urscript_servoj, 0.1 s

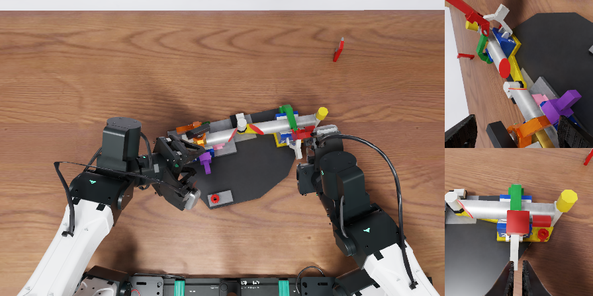R joints 23 52 32 -19 11 7, 284 -165 165, 77 11 -62, 17 -99 3, 8. L joints -12 68 42 -24 41 106, 263 79 172, 33 -74 -59, -56 35 -75, 59. Camera 41 24 908, 32 0 -95, 0 -100 0
servoj([0.4031, 0.9096, 0.5565, -0.3347, 0.1885, 0.1291]) # right
rq_move(234) # right
servoj([-0.2150, 1.1807, 0.7282, -0.4268, 0.7196, 1.8504]) # left
rq_move(97) # left

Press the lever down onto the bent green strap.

servoj([0.3937, 0.9106, 0.5731, -0.3384, 0.1542, 0.1419]) # right
rq_move(232) # right
rq_move(95) # left
